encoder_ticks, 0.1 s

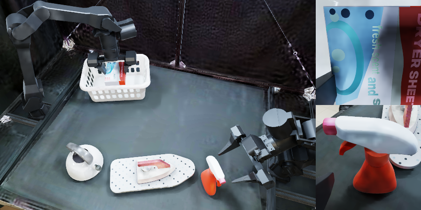R joints 15 12 13 -37 -23 -14, -80 -275 111, -44 73 -53, 86 51 -2, 86. L joints 32 104 82 -67 2 -67, 218 205 100, -2 -3 -100, 32 -95 2, 71. Camera -405 -153 745, 61 17 -78, 27 -96 0
2217,2181,2201,1628,1788,1890,86,2411,3235,2982,1281,2068,1285,71

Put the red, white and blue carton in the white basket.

2220,2190,2202,1628,1793,1894,86,2411,3245,2953,1319,2068,1281,67
